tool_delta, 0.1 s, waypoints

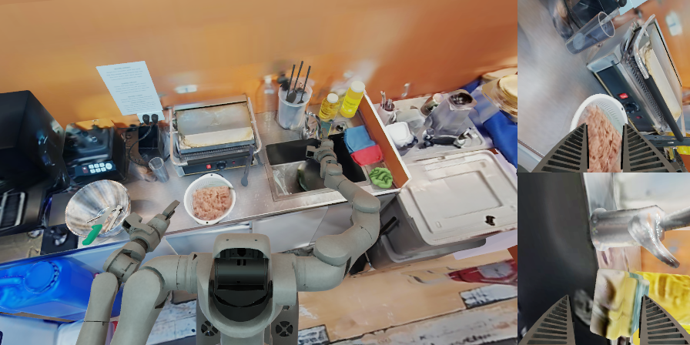R 356 1260 959, 8 46 89, 5 -89 45, 85. L -312 1077 470, 21 57 79, 48 -77 43, 42. Camera 1450, 1 86 51, 100 -2 0

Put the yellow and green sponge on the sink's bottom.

R495509498493499500490 L500501500500500500502
